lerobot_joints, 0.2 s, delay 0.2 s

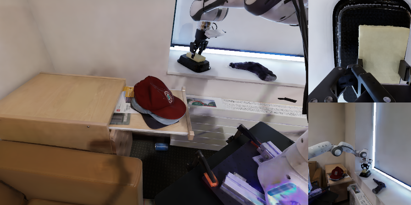R joints -33 67 11 -48 -9 114 -27, 704 -362 115, 0 2 -100, 0 100 2, 57. Camera 65 408 489, 63 -45 -63, -54 -84 6
{"j1.pos": -32.8, "j2.pos": 66.5, "j3.pos": 10.8, "j4.pos": -48.4, "j5.pos": -9.1, "j6.pos": 113.8, "j7.pos": -27.4, "grip.pos": 64}

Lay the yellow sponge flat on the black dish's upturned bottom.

{"j1.pos": -32.4, "j2.pos": 67.7, "j3.pos": 10.7, "j4.pos": -46.9, "j5.pos": -10.6, "j6.pos": 114.5, "j7.pos": -26.8, "grip.pos": 45}
